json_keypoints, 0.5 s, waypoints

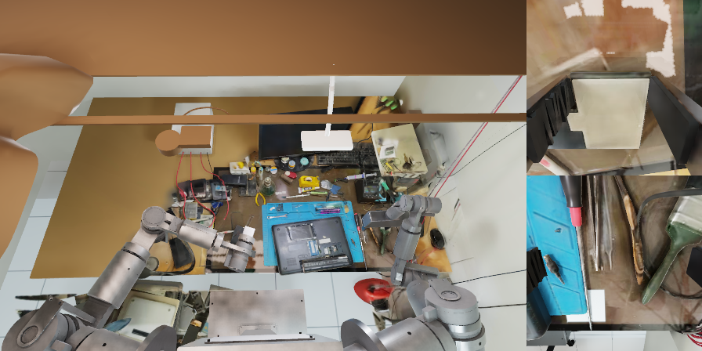R 409 -534 90, -1 -2 -100, 1 -100 2, 96. L 322 69 29, 3 11 -99, -95 30 0, 51. Camera 69 5 1269, 46 -3 -89, -3 -100 2
{"right": {"points": [410.4, -532.1, 209.8, 408.9, -476.2, 88.9, 409.7, -592.1, 90.8]}, "left": {"points": [318.3, 55.8, 148.1, 288.5, 79.2, 28.8, 356.2, 57.8, 28.8]}}

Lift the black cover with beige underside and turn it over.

{"left": {"points": [324.1, 57.1, 135.7, 293.9, 72.1, 15.6, 357.4, 49.1, 15.8]}}
